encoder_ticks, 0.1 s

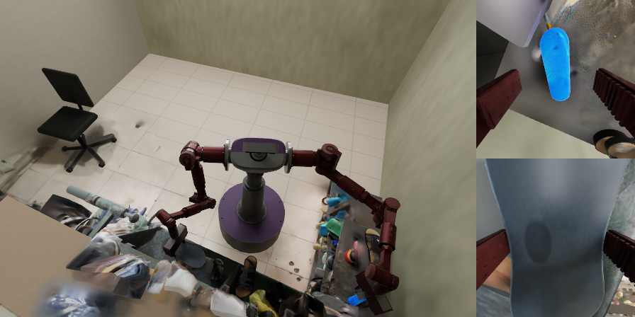R joints 143 -97 -60 -111 -20 122 74, 485 -438 18, 10 -3 -99, -92 37 -10, 89. L joints -35 48 1 -65 -93 94 49, 716 507 197, 0 -1 -100, -96 -29 0, 70. Base. Camera 963 -59 1516, -62 -3 -79, -6 100 0
3678,942,1366,786,1820,3432,2886,89,1651,2599,2064,1305,984,3117,2608,70,0,0,2048

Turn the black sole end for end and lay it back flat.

3678,942,1366,786,1820,3433,2886,69,1658,2600,2067,1305,988,3111,2587,58,0,0,2048
